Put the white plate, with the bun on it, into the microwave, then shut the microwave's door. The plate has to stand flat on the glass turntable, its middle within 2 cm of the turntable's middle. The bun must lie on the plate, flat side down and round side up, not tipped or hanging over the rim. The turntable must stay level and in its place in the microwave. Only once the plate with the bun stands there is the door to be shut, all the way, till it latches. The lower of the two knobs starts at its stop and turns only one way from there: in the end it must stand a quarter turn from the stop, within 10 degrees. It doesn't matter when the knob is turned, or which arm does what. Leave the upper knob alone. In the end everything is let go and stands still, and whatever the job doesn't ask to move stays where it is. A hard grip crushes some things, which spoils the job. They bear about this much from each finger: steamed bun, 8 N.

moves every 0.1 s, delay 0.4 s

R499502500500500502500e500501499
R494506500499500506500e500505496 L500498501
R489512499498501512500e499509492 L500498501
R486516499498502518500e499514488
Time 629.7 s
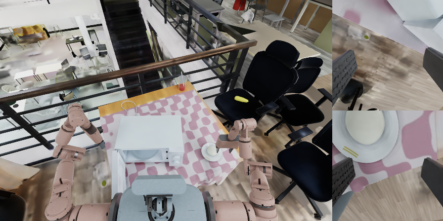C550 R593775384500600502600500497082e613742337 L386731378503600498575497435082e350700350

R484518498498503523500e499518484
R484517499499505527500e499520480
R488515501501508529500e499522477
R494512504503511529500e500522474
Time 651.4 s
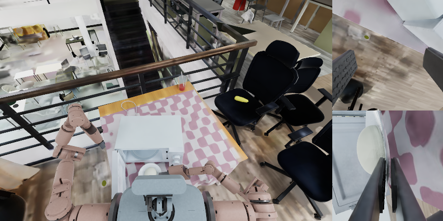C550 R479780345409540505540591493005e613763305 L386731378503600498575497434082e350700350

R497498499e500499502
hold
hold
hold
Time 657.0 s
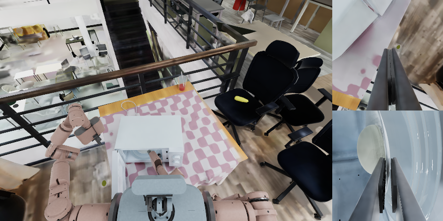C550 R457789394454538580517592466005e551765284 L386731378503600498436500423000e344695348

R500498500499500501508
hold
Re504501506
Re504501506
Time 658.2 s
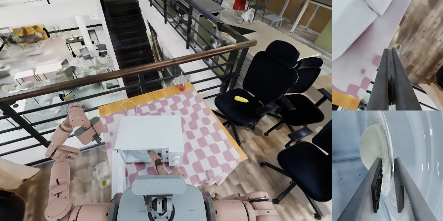C550 R457788394454538580518592466013e553766287 L386731378503600498436500423000e344695348

R516498467533481463500e553507514
R520501459535479461500e559504515
R524504453536479462500e563500516
R529507449536480463500e563495517
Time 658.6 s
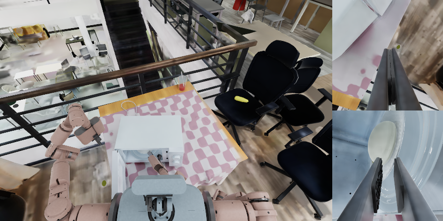C550 R460786388451531581551586498013e564769290 L386731378503600498436500423000e344695348

R532509448534481465500e561490516
R533510449530482469500e557486514
R534510453526484475500e551484512
R531508460521487480500e542484510
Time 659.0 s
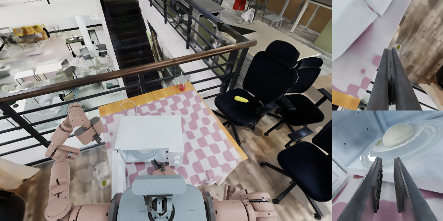C550 R468785369440518578578532553013e587770296 L386731378503600498436500423000e344695348

R525506470516490485500e531487507
R516504484509494492500e519491504
R507502495503498497500e508496502
R502500499
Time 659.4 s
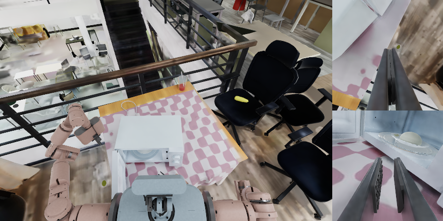C550 R481788349428514568562471573013e609765301 L386731378503600498436500423000e344695348

hold
hold
hold
R501500501e499500501
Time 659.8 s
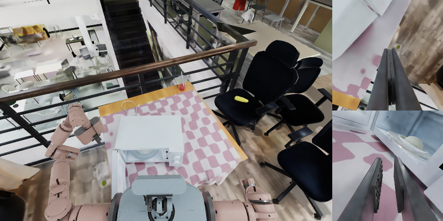C550 R486789343424514564553456573013e616762303 L386731378503600498436500423000e344695348

R500499502501501498500e496500504
R498497504504502496500e491501508
R496495506505503495500e486501511
R496495506506503493500e483500515
R496495506508503490500e480499518
R496495506509503487500e476499520
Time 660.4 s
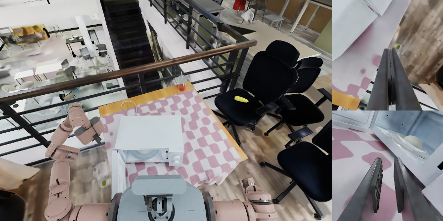C550 R486789343426515565553454571013e615762304 L386731378503600498436500423000e344695348

R497496505509503485500e473497522
R499498504510503483500e470495525
R501500503511502480500e468493526
R504500502512501477500e467490526
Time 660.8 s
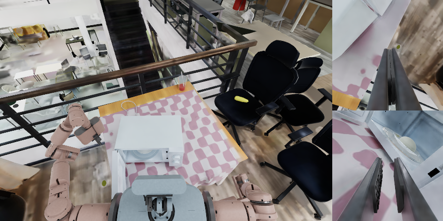C550 R486788346431518570548439562013e608761310 L386731378503600498436500423000e344695348

R508500502513500475500e467488526
R511500503514499473500e466485525
R514498504515499471500e466483524
R517495506516498470500e466482522
